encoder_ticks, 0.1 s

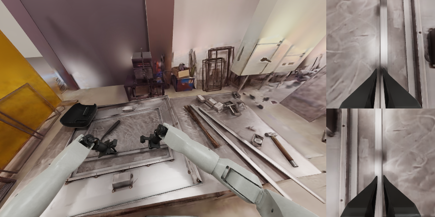R joints -36 -12 58 78 19 -35 68, 521 166 34, -9 47 -88, 98 18 -1, 14. L joints -1 53 -10 -89 -6 8 74, 481 412 34, 8 -47 -88, -99 -17 0, 14. Torso joints -314. Base. Camera 156 60 750, 74 1 -67, 1 -100 -1
1642,1912,2713,2934,2266,1655,2819,14,2039,2652,1933,1037,1975,2144,2892,14,-314,0,0,2048

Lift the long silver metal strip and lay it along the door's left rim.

1642,1913,2712,2934,2266,1653,2814,0,2039,2652,1934,1036,1975,2144,2894,0,-314,0,0,2048
